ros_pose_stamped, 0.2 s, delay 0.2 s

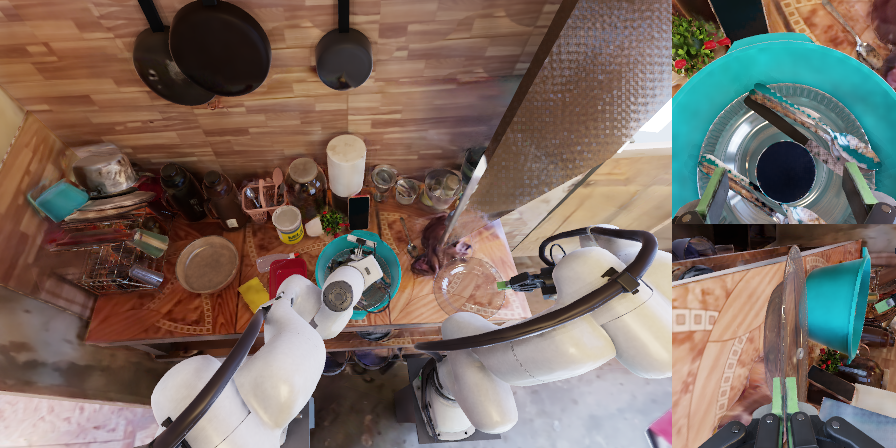R 254 -484 149, 7 87 -48, 3 48 88, 6. L 331 -38 186, 54 -20 -82, -34 -94 0, 91. Camera -91 28 1210, 49 0 -87, -5 -100 -2
right_pose: {position: {x: 0.2543, y: -0.4843, z: 0.1494}, orientation: {x: 0.032, y: 0.860, z: 0.508, w: 0.023}}
right_gripper: {position: 0.0055}
left_pose: {position: {x: 0.3311, y: -0.0377, z: 0.1859}, orientation: {x: 0.939, y: -0.166, z: 0.295, w: 0.052}}
left_gripper: {position: 0.0906}

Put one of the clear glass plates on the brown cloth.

right_pose: {position: {x: 0.2602, y: -0.5324, z: 0.1078}, orientation: {x: 0.027, y: 0.857, z: 0.514, w: 0.014}}
right_gripper: {position: 0.0004}
left_pose: {position: {x: 0.3310, y: -0.0377, z: 0.1857}, orientation: {x: 0.939, y: -0.166, z: 0.295, w: 0.051}}
left_gripper: {position: 0.0908}
